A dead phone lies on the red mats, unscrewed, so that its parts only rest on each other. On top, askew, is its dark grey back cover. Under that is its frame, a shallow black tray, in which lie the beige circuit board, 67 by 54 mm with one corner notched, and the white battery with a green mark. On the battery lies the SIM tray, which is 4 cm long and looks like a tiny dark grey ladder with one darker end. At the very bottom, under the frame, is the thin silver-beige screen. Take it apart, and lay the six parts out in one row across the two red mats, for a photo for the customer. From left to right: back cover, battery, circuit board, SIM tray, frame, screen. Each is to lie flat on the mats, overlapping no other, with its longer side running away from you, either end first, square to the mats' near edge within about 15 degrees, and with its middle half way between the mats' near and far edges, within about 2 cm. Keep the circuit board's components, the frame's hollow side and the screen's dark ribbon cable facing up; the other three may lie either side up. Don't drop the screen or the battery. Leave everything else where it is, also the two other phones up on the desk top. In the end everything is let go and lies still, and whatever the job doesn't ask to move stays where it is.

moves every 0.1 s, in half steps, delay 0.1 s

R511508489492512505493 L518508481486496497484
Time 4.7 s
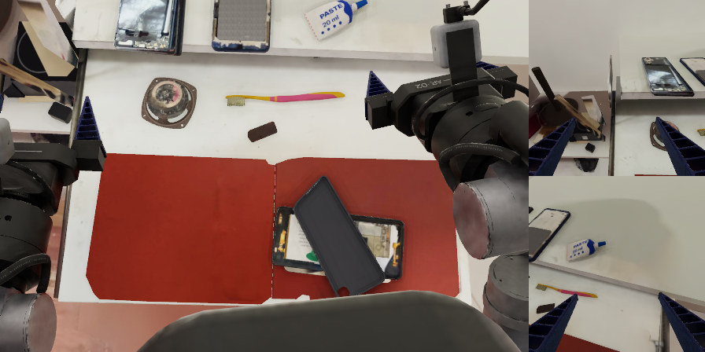C575 R545673332480557580597500524104e564670228 L433672321501525597600502498103e438668189

R520516478481524508493 L533514461473492492484
R522514476481528510500e512496519 L546508456471490490491e529506508
R522514476481528510500e526494520 L548512458473490490500e515504515
R524518474479526506500 L555512462473494492500
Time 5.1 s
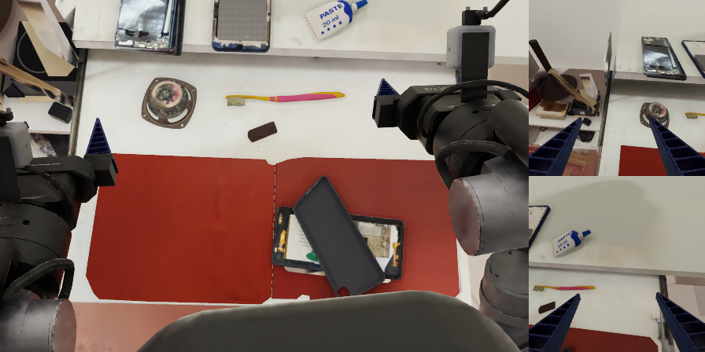C575 R551677327492568573600509503097e564669231 L441677312496546589600496506088e445670192

R520514476481526508500 L557514463471492490500
R520516476481526510500e516494523 L561512465471492490500
R522518476481526510500e546488526 L565514467473492490500e495508558
R515512487488514505500 L542504483486496495500e477504540
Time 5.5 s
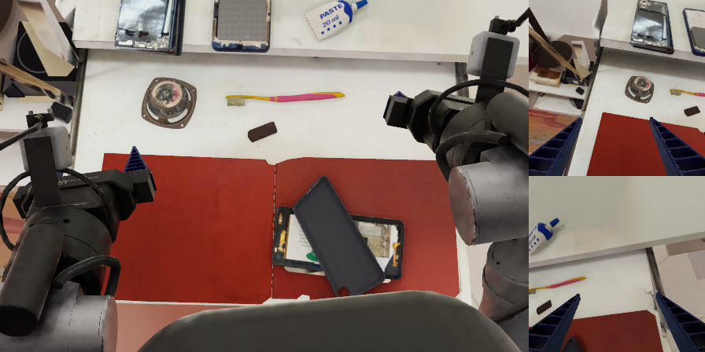C575 R556681321500577564597515481097e571666236 L453681304495565576598491515088e449671200

R513512487488514505500 L541506485484498497500
R518516479483522507500e661428541 L552516474474494494500
R524514482486514501500e612440531 L547510484483496493500e492500551
R519512484486514501500 L543510485484496495500e492498551
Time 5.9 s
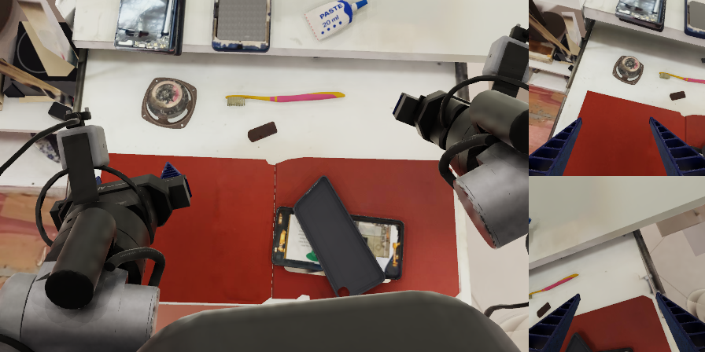C575 R559683318504583556593517468097e588659241 L462683300495575567597489519088e449672209

R507508489492510503500e529476514 L527508490488498499500e491498537
R506502498e510492503 L514500499e482498523
Re500500498 Le471498514
Re500500500 Le477498510
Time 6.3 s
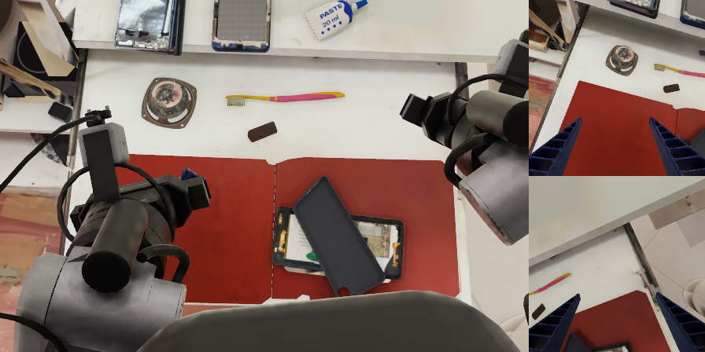C575 R560684317505585553591517463097e594655243 L465684298495578562597489521088e446671215

hold
hold
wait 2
R514508499494512503500e496500504
R551526492479540510500e489502511
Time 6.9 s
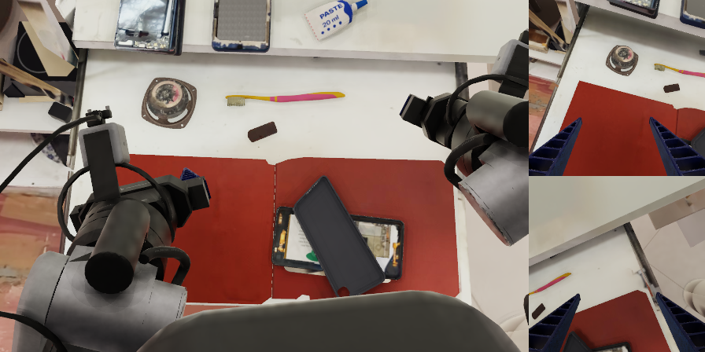C575 R560685316505586551590518461097e596653244 L465684298495578563597489521088e445671216

R586542479462570519500e481506516
R596550458452586526500e451526516
R575546440447586530500e415556513
R543536437452570526500e388578515
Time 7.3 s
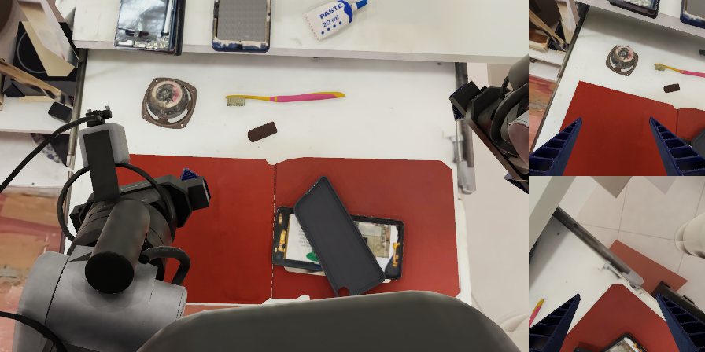C575 R576695307506599516550510414097e604645247 L465684298495578563597489521088e445671216

R522520456466544517500e368598515
R507506483485518507500e358610514
R504500498e352616516
Re350620514
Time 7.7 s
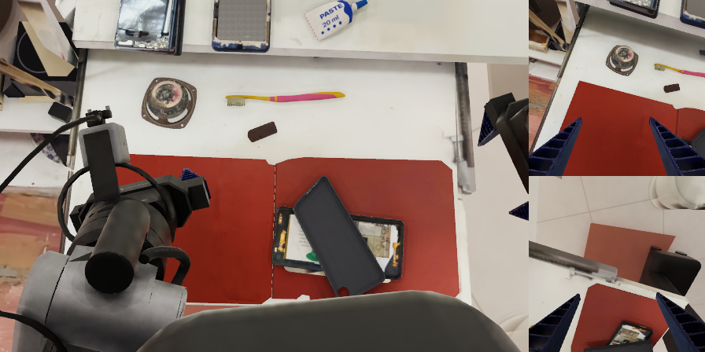C575 R578697301500600500533500405097e607641247 L465684298495578563597489521088e445671216

Re350620514
Re350620514
L510500503500500498500e500500502
L533500511500506494500e501498514
L565500517501512488500e500496526
L595500520499516484500e501494542
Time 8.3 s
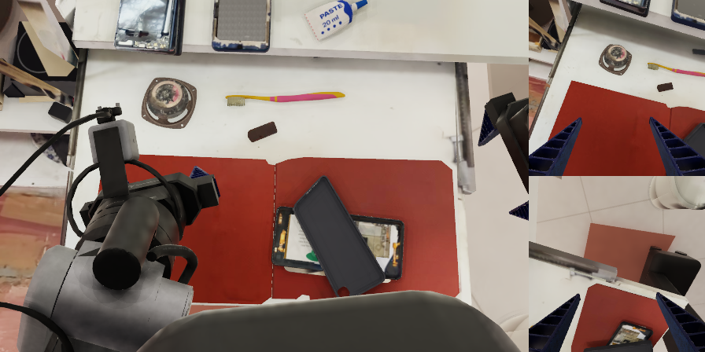C575 R578697301500600500532500405097e607641247 L472684300502578563597484517088e445670219

L619500516495522482500e501488556
L634502509493526481500e503484566
L641508497489526483500e504478573
L640514481483524485500e508470579
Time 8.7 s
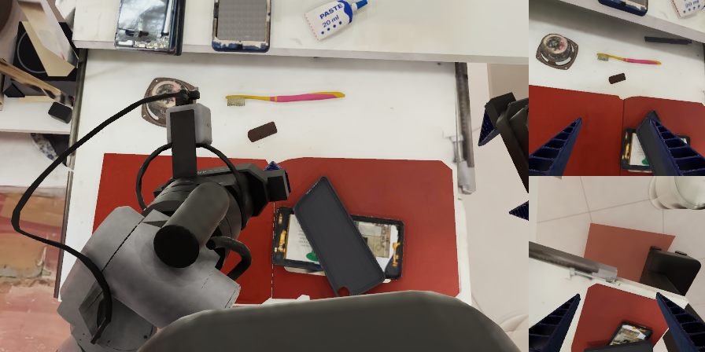C575 R578697301500600500532500405097e607641247 L500685301524580555595470502088e445667232

L629520468477522488500e509462583
L612528459472518494500e511454585
L588534453470510500500e513448583
L562538455467504507500e516442580
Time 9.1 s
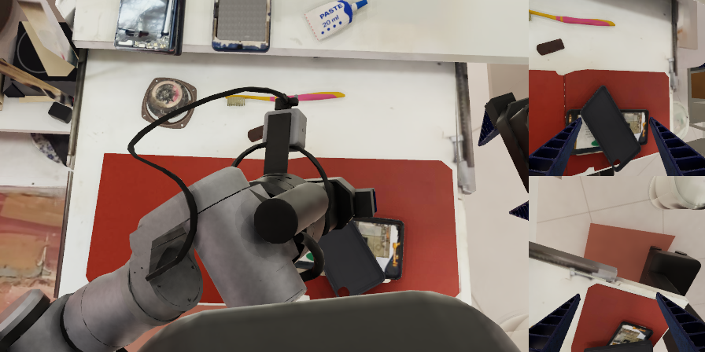C575 R578697301500600500532500405097e607641247 L525691291536587534593463498088e447658248

L537540461469496512500e518436574
L516538471471488516500e517434566
L498534480472482520500e519432560
L485524493476474520500e520432552
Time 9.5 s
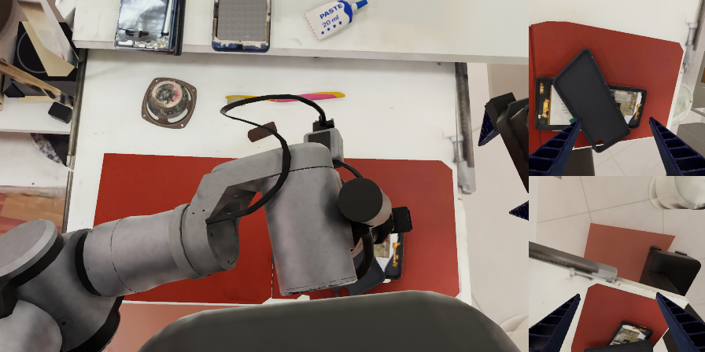C575 R578697301500600500532500405097e607641247 L530699283525596513595474514088e451645262

L478516504480470520500e518436544
L477510510484470519500e517440534
L479504516489472515500e514448527
L480500518493476511500e510458521
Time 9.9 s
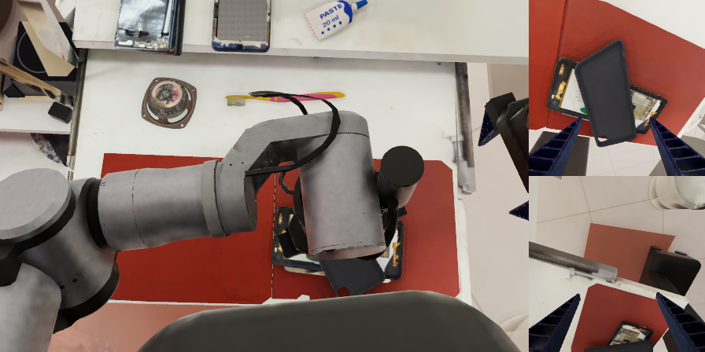C575 R578697301500600500532500405097e607641247 L525702283510599504592489537088e454634270

L485498515495480510500e509468513
L491498509498488506500e505482506
L500498504e502492502
hold
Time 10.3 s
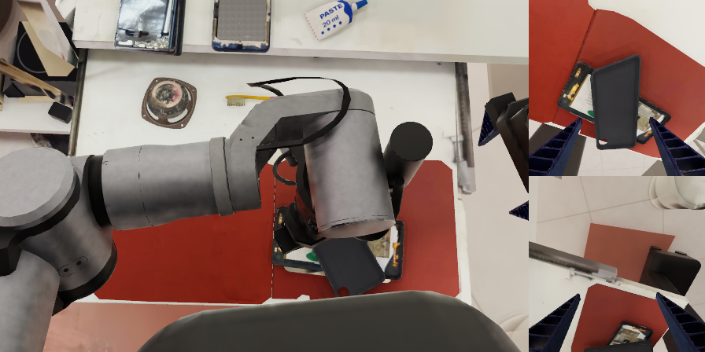C575 R578697301500600500532500405097e607641247 L523701285505600502588495547088e456629272

hold
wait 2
L504518496498502502500
L504534494498502506500
L504526494
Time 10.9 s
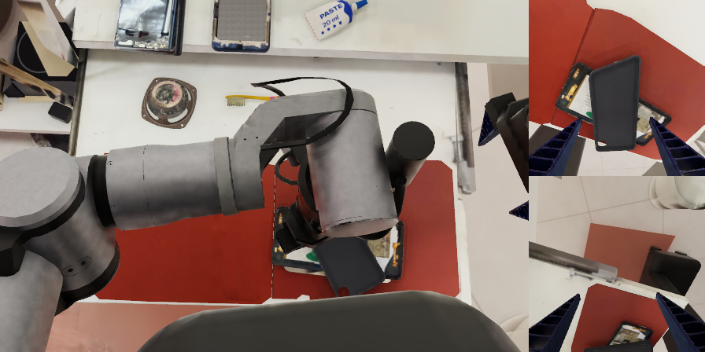C575 R578697301500600500532500405097e607641247 L524704285503600501589497546088e457629272

L502524498
L500526500e502494502
L500520496e502488504
L498506504500500502468
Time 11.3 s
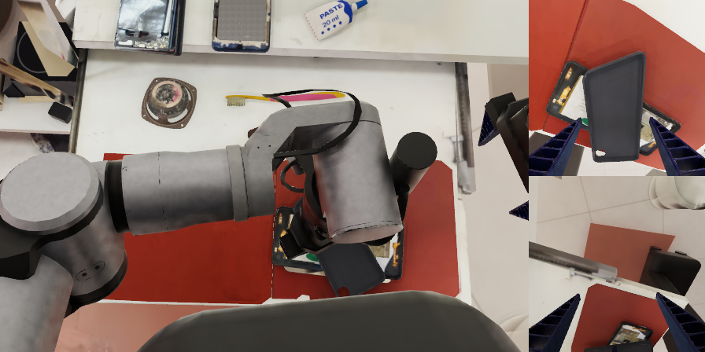C575 R578697301500600500532500405097e607641247 L524709284503600501589497546088e459629271

L498500502500500500468
L500500500500500500482
L500500500500500500489
L500500500500500500489
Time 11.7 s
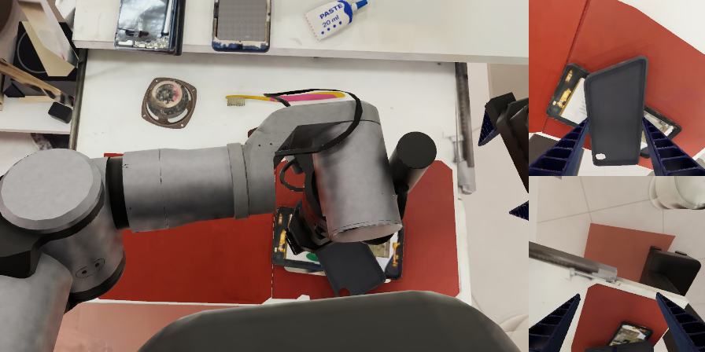C575 R578697301500600500532500405097e607641247 L524709285502600501589498546068e459628272

L500500500500500500489
L500494500
L500486500
L502476500
L502470500
L502480500
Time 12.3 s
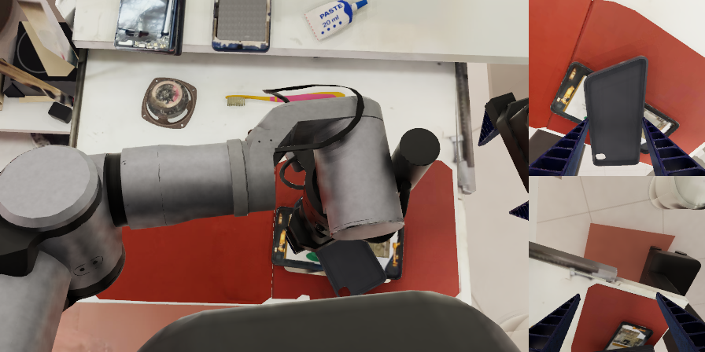C575 R578697301500600500532500405097e607641247 L524705284502600500589498546068e459627272

L500492502e498486506
Le498488504
hold
hold
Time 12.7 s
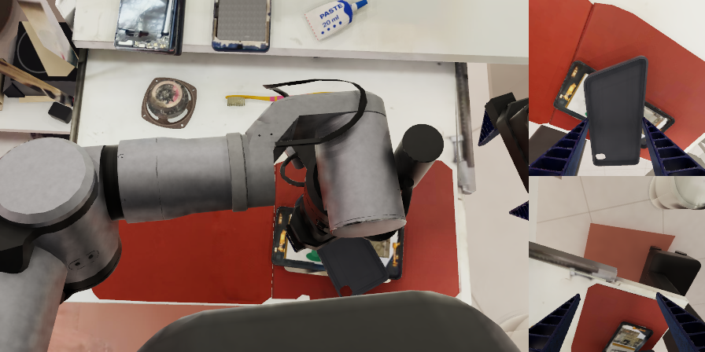C575 R578697301500600500532500405097e607641247 L524704285502600501589498546068e457625273

hold
L470500502500506502490
L440500503498512504490
Re520474500 L442502503498510504490
R480502494500504500500e520474502 L446502502498512502490
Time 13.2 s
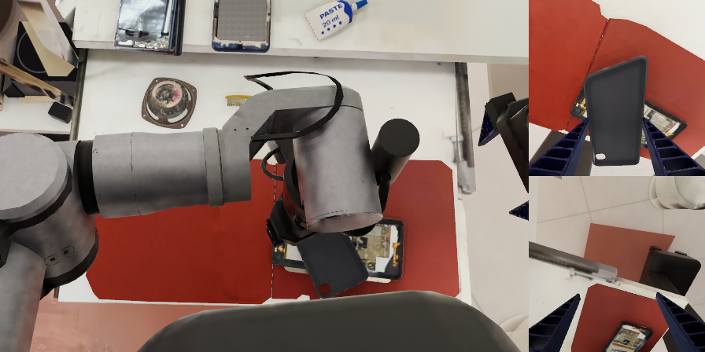C575 R578697301500600500532500405097e607641247 L515704286500600500591500542068e451624274

R465504487500508498500 L438502501498514502490
R459504487502506502500 L444504503500510502490
R459504487502506502500 L446502500500512500490
R457506484500508500500e507484509 L436502501500514498490
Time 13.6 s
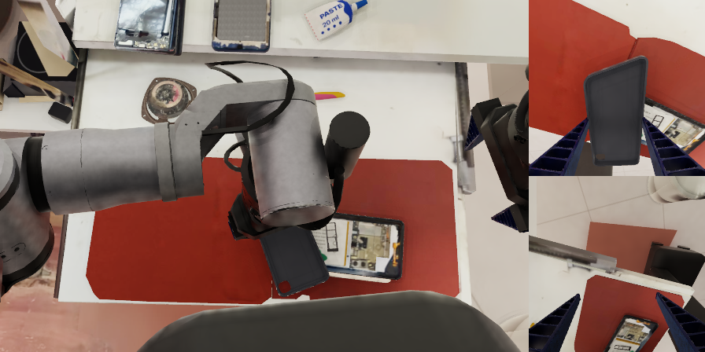C575 R571698299500600500525500403097e608638248 L503704287500600500595500533068e441623274

R461504485500506500500e513472511 L446502502500510500490
R465502487500506498500 L448502500498512500490
R453506482500508500500 L438502501498514500490
R459504487e501490510 L442502503500508500490
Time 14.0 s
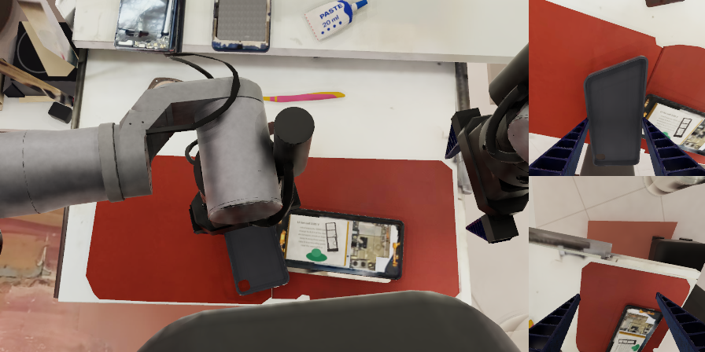C575 R563699296501600500518500402097e609637250 L490704288500600500597500524068e430622272

R461504487500504502500e505482514 L448502500500510500490
R459504485502508500500 L438502501500514500490
R461504485500506500500 L446502502500510500490
R459502485500506500500e494492520 L446502502498510500490
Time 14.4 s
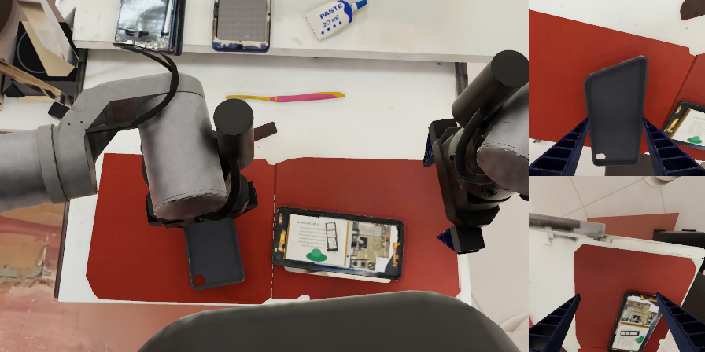C575 R556700293501600500513500401097e607636252 L479704289500600500599500517068e419620269

R455504486502508500500e494486524 L438502503498514500490
R463504487500504500500 L444502503500510500490
R461504487500506502500 L448502500500510500490
R455504484500508502500e486496521 L438502501500514500490
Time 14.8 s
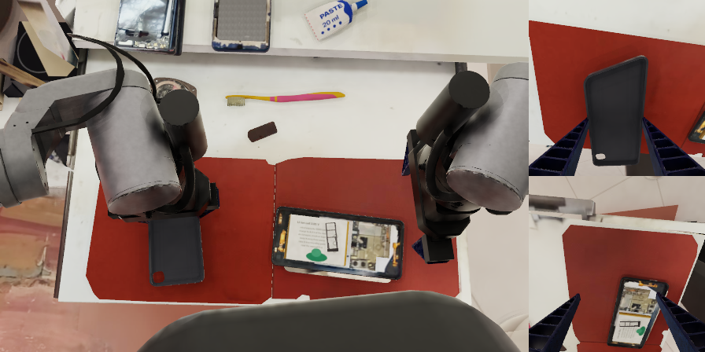C575 R548701291501600500505500400097e605635256 L467704289500600500600500508068e411618265

R461502485500504502500e492486523 L444502503500510500490
R459502485502506500500 L454512502500510500490
R447506480500510500500 L452522502500516500490
R436506475500510502500e465506531 L460528501498510500490
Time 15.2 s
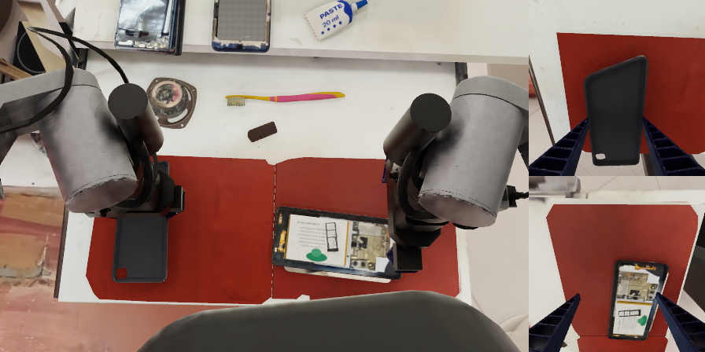C575 R539702287501600500498500400097e601636260 L456706290500600500600500497068e404616261

R440504479500512500500e467498535 L474528500
R442504479500510500500 L490524499
R440506477500510500500 L494520500
R465504485 L498514500
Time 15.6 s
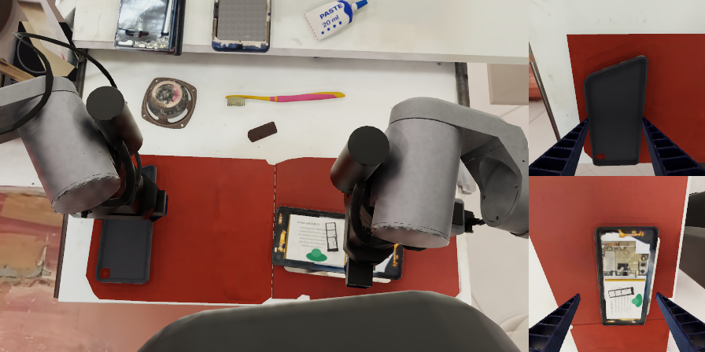C575 R527703283501600500488500401097e594637266 L452711291500600499600500497068e403617259

R488500495e502472520 L500510498
Re511468517 L502506498500500500514
L502502498500500500511
L502502498500500500507
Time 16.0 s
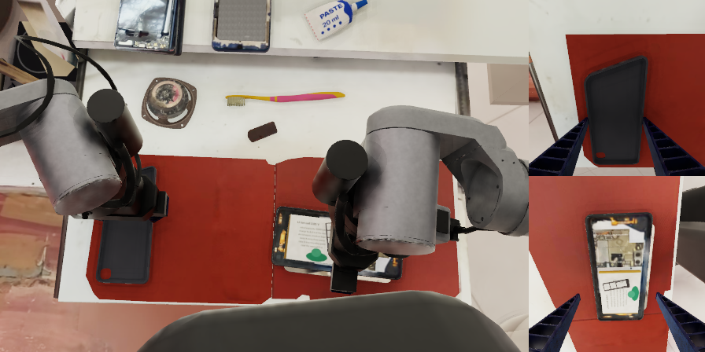C575 R525703282501600500488500401097e592636268 L452712291500600499600500497078e403618259

hold
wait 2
L502488498
L502476498
L488472503
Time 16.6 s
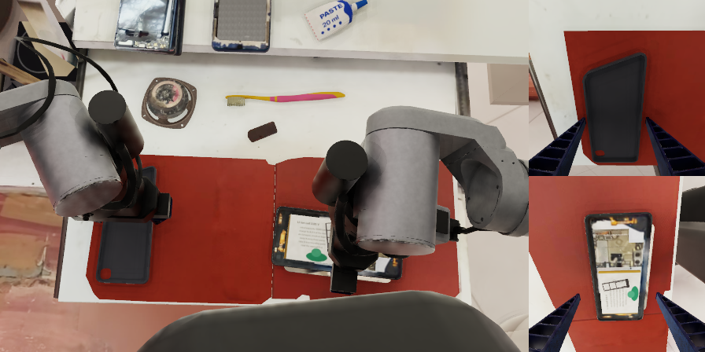C575 R525703282501600500488500401097e592635269 L453710290500600499600500497078e402617258

Re507474513 L478476504
Re507470515 L476482504
R504500504 L482486503
L484488503
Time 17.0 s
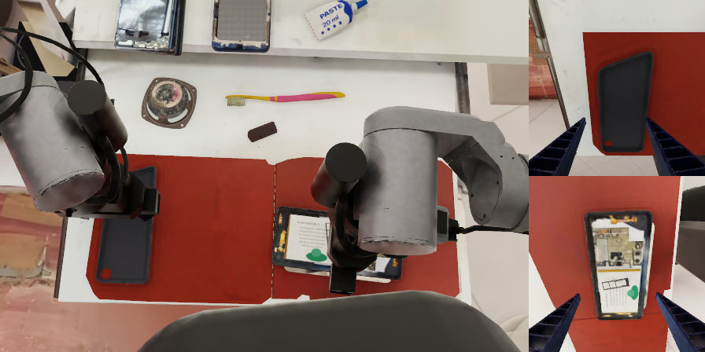C575 R525703282501600500488500401097e593632270 L448706290500600499600500497078e400614257

L488490503
Re505482506 L490490503
Re505478508 L490490501
R504498502 L488490501
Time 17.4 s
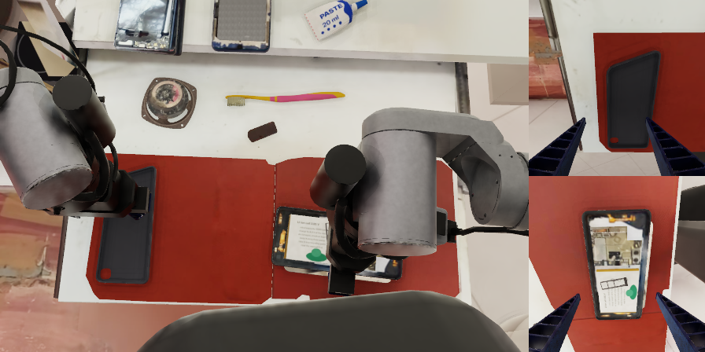C575 R525703282500600500488500401097e593631271 L446705290500600499600500497078e398613256

L490492501
L494494502
L498496502
hold
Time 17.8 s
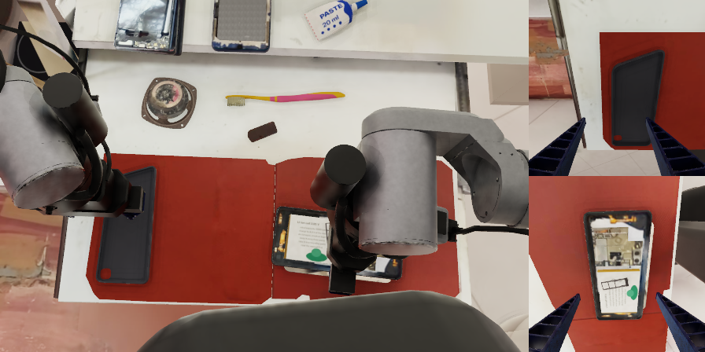C575 R525703282501600500488500401097e593631271 L445704290500600499600500497078e396611254

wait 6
R500518500 L470492502
R500536498 L442484501
R498546494500498500500 L430482502
R498528494 L460490501
R500516496 L460490501
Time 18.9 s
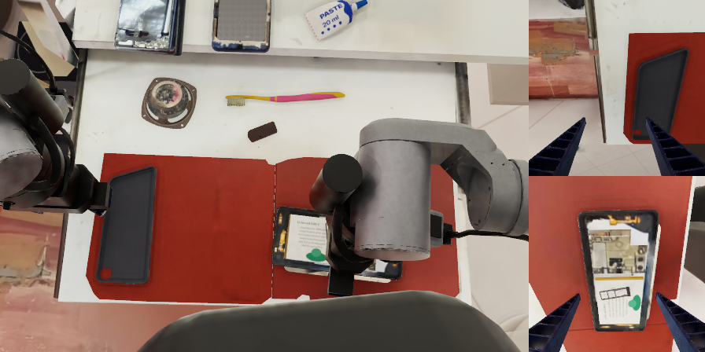C575 R525710281501600500489500401097e593633270 L434700291499600500600500497078e392608249

R498512500 L454488498
R498512500 L446488502
R498508500 L460492501
R500506500 L472494500
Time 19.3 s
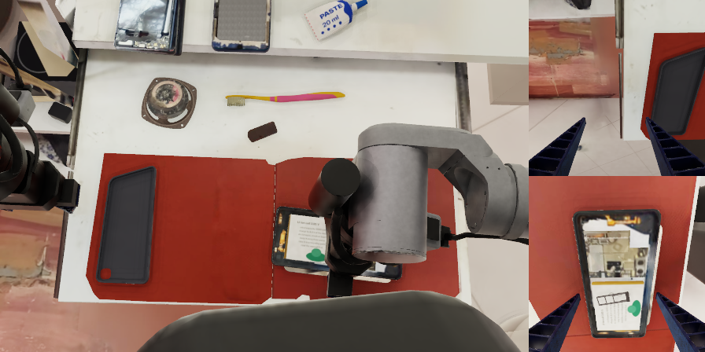C575 R525711282501600500489501401097e593633270 L425698291500600499600500496078e389605245

R498504500500500502470 L488498499
R498504500500500500470
R500502500500500500483
R502502500500500500489
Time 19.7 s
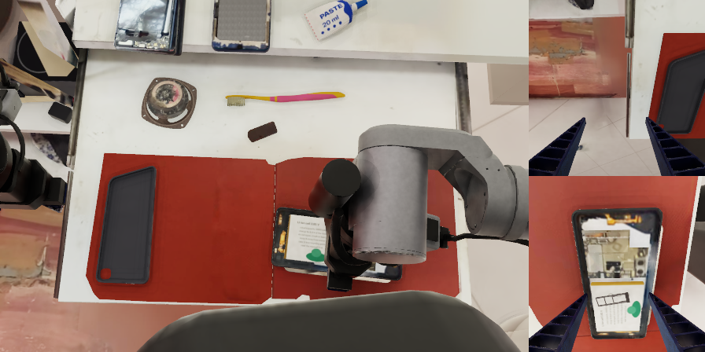C575 R525712281500600500489500401078e593634270 L423697291500600499600500497078e388604244

R500502500500500500489
R500502500500500500489
R500494500
R500488500
R500482502
R498482502
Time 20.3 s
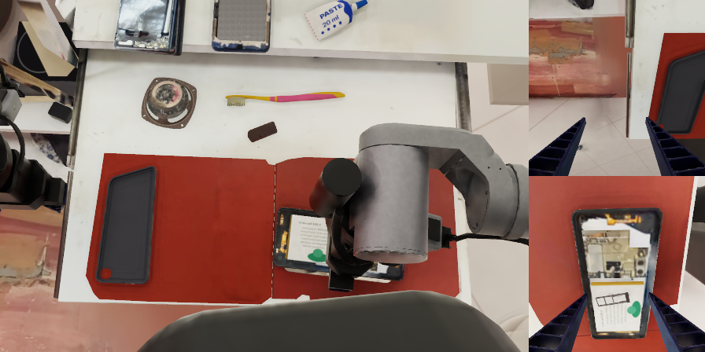C575 R525710281501600500489500401078e593633270 L423697291500600499600500497078e388604244

R498484502
R498484502
R498484502
R498486502
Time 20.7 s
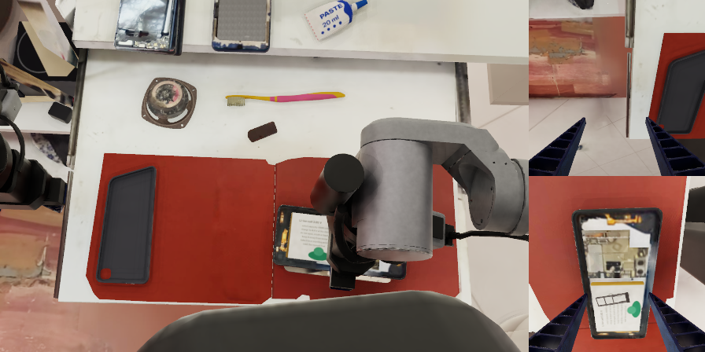C575 R525707281501600500489500401078e593632271 L423697291500600499600500497078e388604244

R498488502
R498492502
hold
hold
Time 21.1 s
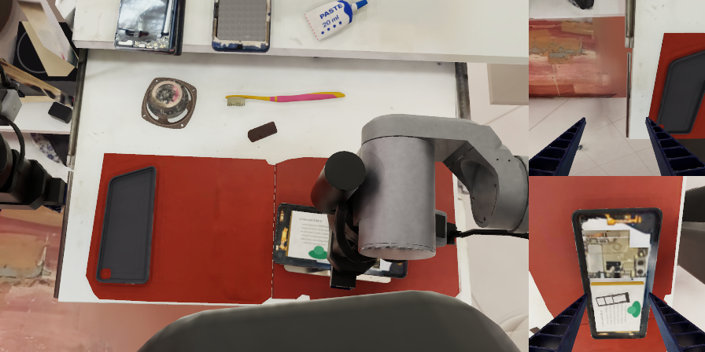C575 R525706281501600500489500401078e593631271 L423697291500600499600500497078e388604244

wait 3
R494500530500496500490
R489500559
R489500559502498500490
R489502555500496500490
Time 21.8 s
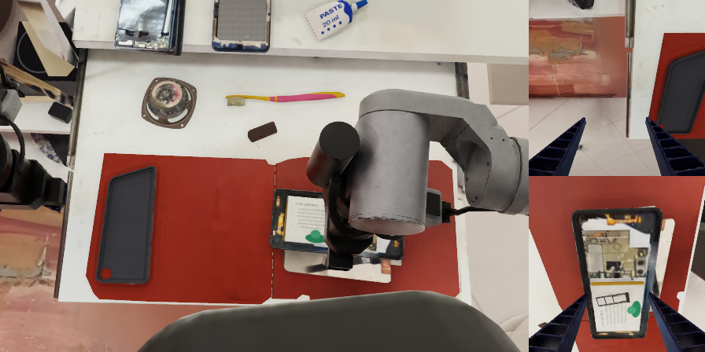C575 R524705290501600501492501400078e590630274 L423697291500600499600500497078e388604244

R485502563498494500490
R489500559
R490512551502498500490
R490526549500494500490
